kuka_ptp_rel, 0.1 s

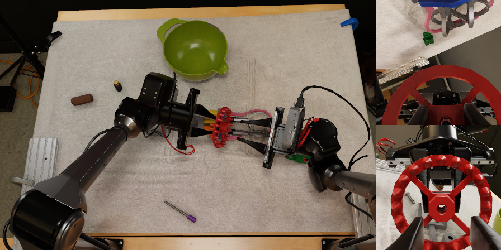R joints 18 93 -19 -68 -57 -18, 273 -59 154, 26 97 0, 91 -25 32, 34. L joints -23 91 -56 26 56 -108, 290 9 147, -7 -88 -47, 92 -25 32, 26. Camera -33 17 968, 37 6 -93, 0 -100 -7

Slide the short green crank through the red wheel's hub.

R: PTP_REL {A1 -0.11, A2 0.07, A3 0.07, A4 -0.11, A5 -0.12, A6 0.00}
R: GRIP(34.6)
L: GRIP(0.0)
